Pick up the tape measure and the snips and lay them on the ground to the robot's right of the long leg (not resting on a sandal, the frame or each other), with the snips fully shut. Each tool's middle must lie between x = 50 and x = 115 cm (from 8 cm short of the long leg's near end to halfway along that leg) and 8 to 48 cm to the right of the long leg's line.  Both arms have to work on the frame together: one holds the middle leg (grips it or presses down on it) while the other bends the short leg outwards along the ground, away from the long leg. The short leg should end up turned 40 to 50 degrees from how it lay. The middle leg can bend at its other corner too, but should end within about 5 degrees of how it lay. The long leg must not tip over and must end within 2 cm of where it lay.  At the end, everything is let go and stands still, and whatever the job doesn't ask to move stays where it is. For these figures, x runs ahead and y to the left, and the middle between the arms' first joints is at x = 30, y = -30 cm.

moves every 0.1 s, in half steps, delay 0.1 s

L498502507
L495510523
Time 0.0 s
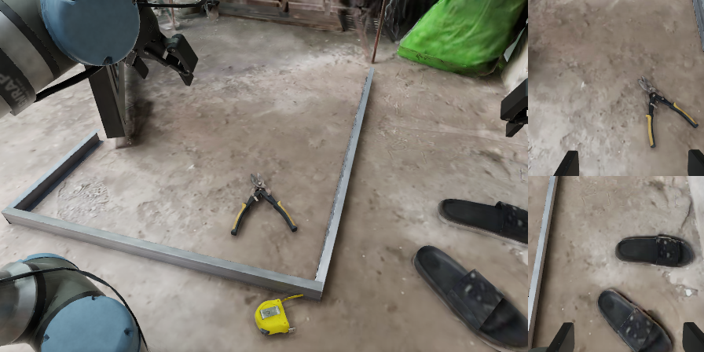C541 R595572351517587546595498469088 L453573397516587546595499469087

L487520547496500501500
L474536572495498504500
L456548598493498505500
L433564618494498502500
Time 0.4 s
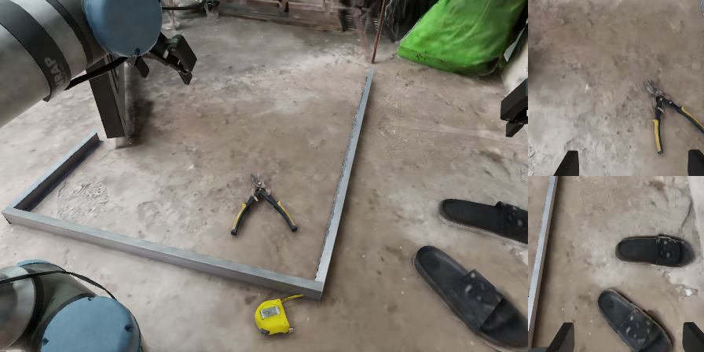C541 R595572351517587546595498469088 L450577406514588544595500469087

L404582631
L371600636496498499500
L338616630
L307632615
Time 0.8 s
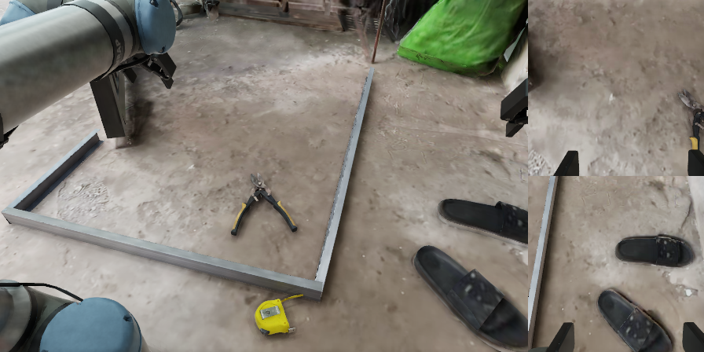C541 R595572351517587546595498469088 L431592430514590542595500470087

L280644593501498497500
L264652565
L256654536505496496500
L262652504506496498500
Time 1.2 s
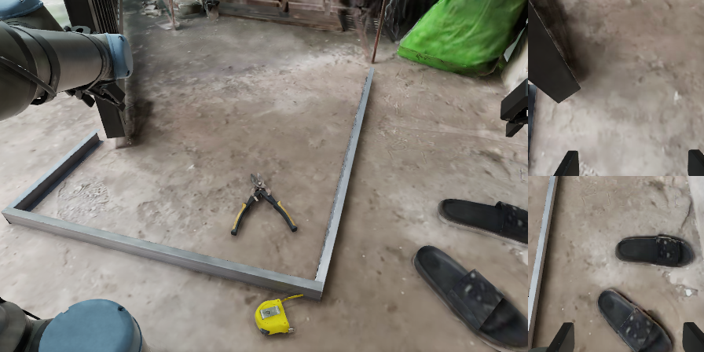C541 R595572351517587546595498469088 L392619446514589542596499471087

L279644479508496499500
L307630461506498500500
L343610455506498500500
L384582458506498500500
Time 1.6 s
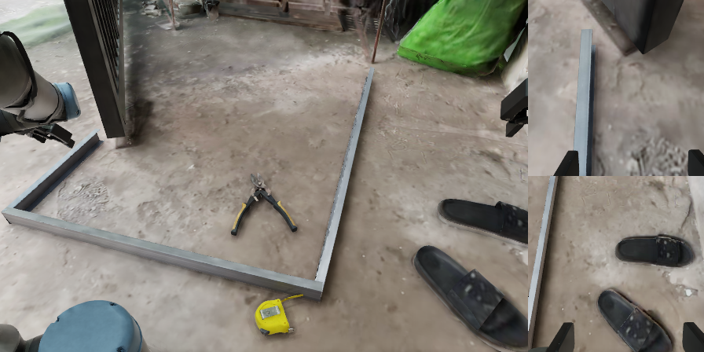C541 R595572351517587546595498469088 L353644442514587547596499473087

L431550471
L469522485
L492508496
hold
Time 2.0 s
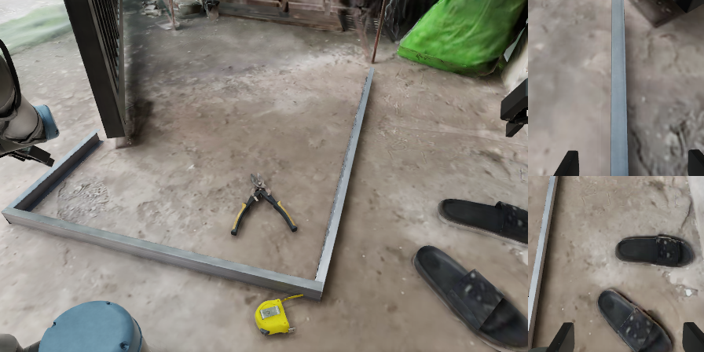C541 R595572351517587546595498469088 L341653437513586549597500474087

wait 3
R494506506498498501500
R477526521497494503500
R451554542492488507500
R419586560487480511500
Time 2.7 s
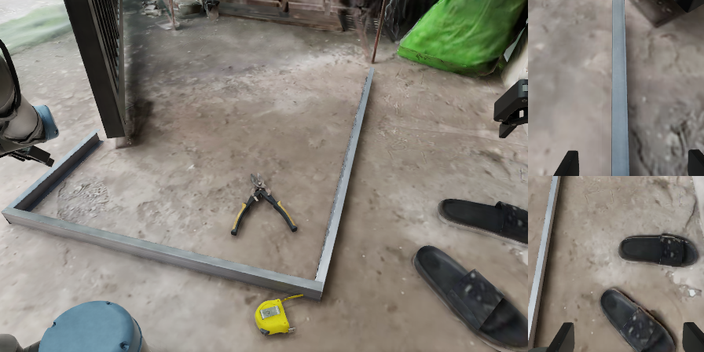C541 R593575353515588545596498471088 L341653437513586549597500474087

R386614567481474513500
R352640562477470512500
R322660547474468509500
R299676523470466506500
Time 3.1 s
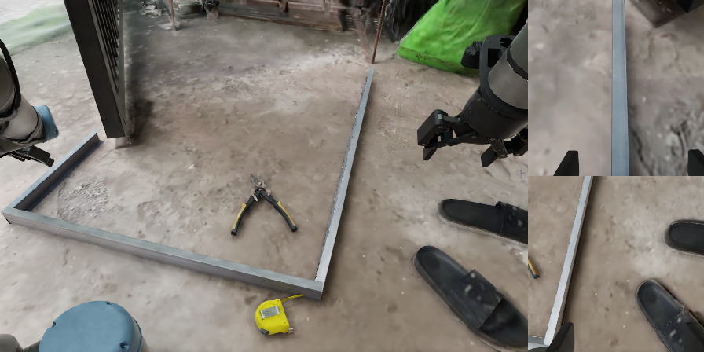C541 R571596364502593536599503487088 L341653437513586549597500474087

R284684492470466504500
R282688457468466500500
R292682426471468495500
R316672403474468492500
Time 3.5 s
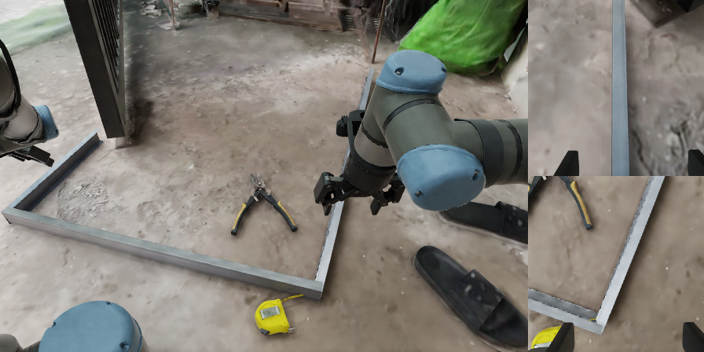C541 R532629362494598516600505508088 L341653437513586549597500474087

R346652392478472491500
R380628393482476491500
R416596411487482492500
R452560440492490494500
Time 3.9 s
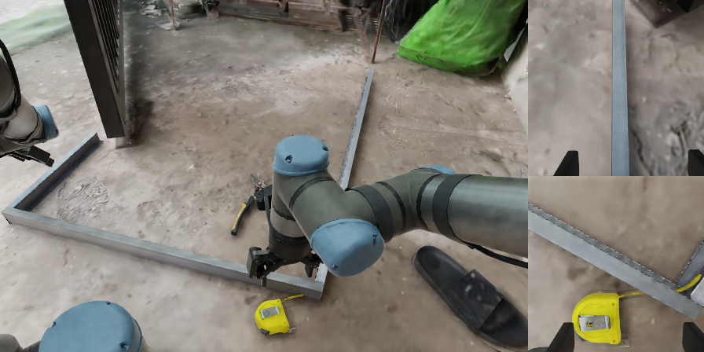C541 R505656343498600502597501524088 L341653437513586549597500474087

R481526475497496497500
R495508493
hold
hold
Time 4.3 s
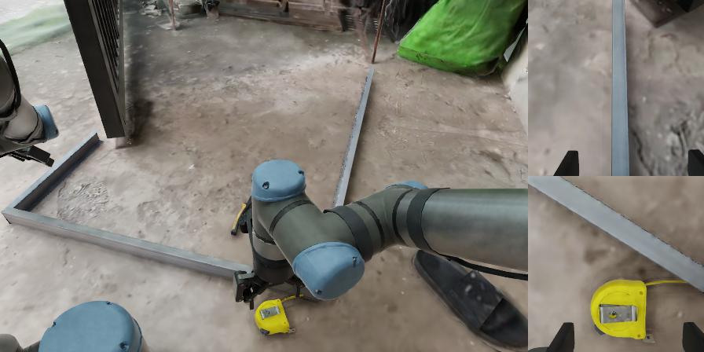C541 R501661338500600500596500527088 L341653437513586549597500474087

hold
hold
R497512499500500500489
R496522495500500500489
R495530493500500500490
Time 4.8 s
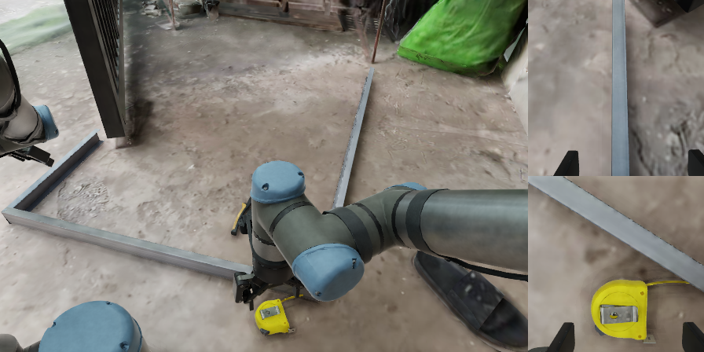C541 R500662338500600500596500528082 L341653437513586549597500474087

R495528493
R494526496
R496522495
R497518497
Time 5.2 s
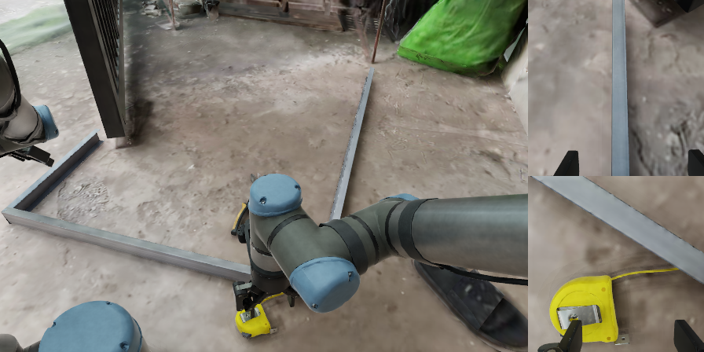C541 R499667336500600500596500528077 L341653437513586549597500474087

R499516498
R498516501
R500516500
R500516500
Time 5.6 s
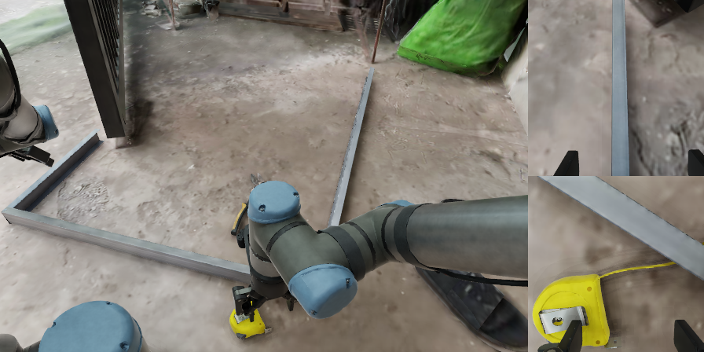C541 R499670336500600500596500528077 L341653437513586549597500474087

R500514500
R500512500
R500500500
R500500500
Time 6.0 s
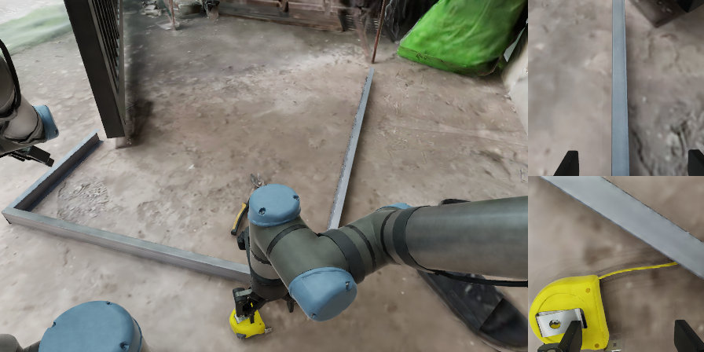C541 R499671336500600500596500528077 L341653437513586549597500474087

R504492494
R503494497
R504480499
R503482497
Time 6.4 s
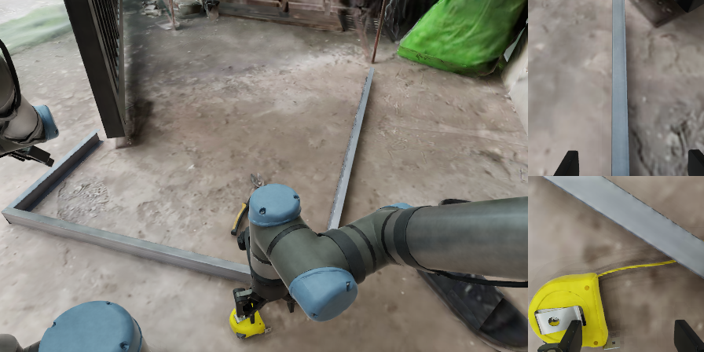C541 R500671336500600500596500528077 L341653437513586549597500474087

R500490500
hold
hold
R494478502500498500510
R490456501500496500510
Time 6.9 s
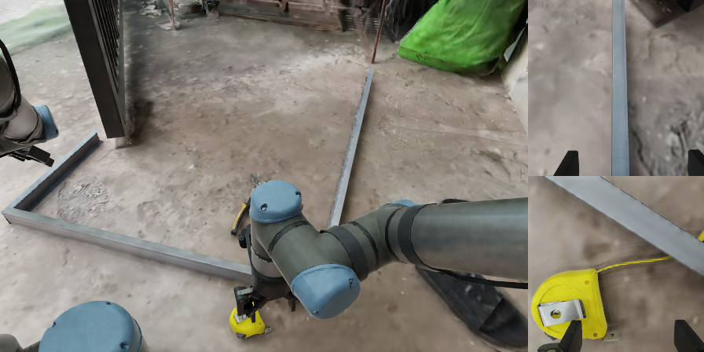C541 R500669335500600500596500528077 L341653437513586549597500474087

R481458500500494500510
R478478499500492500500
R476492498500492500500
R478494499500492500500
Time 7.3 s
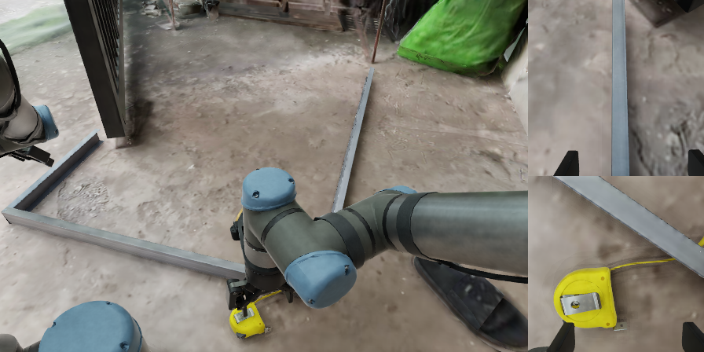C541 R497663335500600500595500531087 L341653437513586549597500474087

R480494498500494500500
R483496500500494500500
R485496499500494500500
R487496498
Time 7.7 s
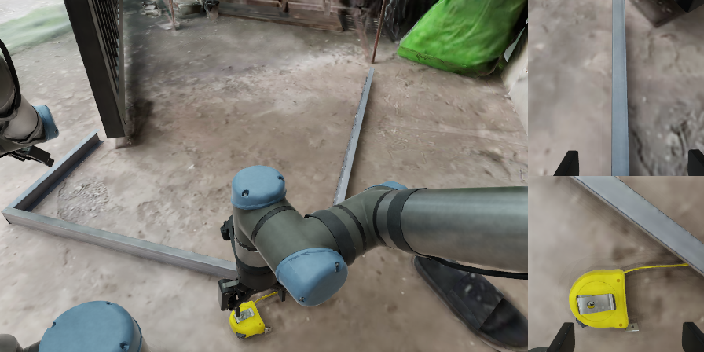C541 R493662335500600500594500535087 L341653437513586549597500474087

R487496498500494500500
R489498498
R493500498
R494500500
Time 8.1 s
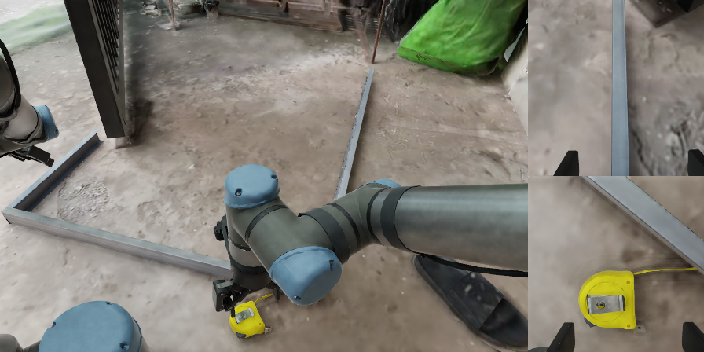C541 R491661335500600500593500538087 L341653437513586549597500474087

R492498501500498500500
R491498499
R493500498500496500500
R494500500
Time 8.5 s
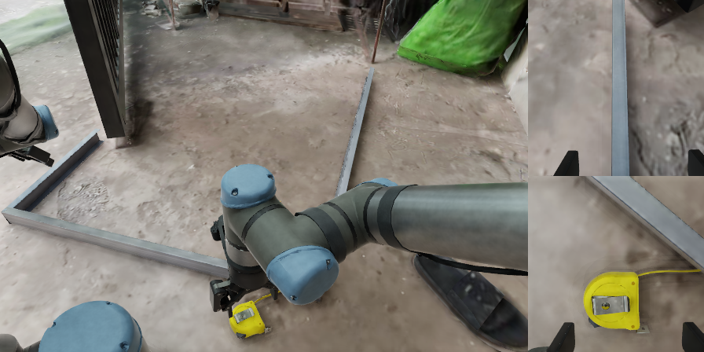C541 R490661335500600500592500539087 L341653437513586549597500474087

R494500500500496500500
R494498500
R493500498
R494500500500498500500
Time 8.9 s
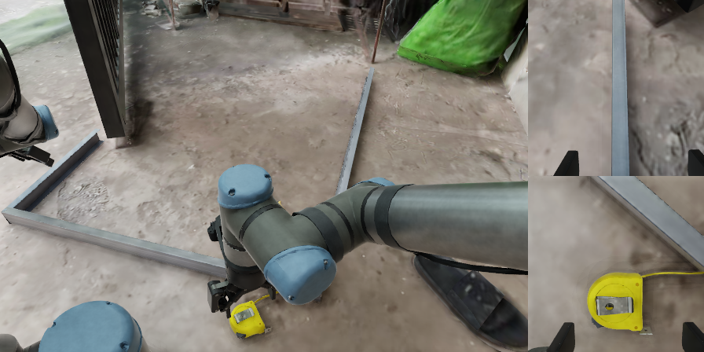C541 R489661335500600500592500540087 L341653437513586549597500474087

R494500500
R494498500500496500500
R494498500
R495500498
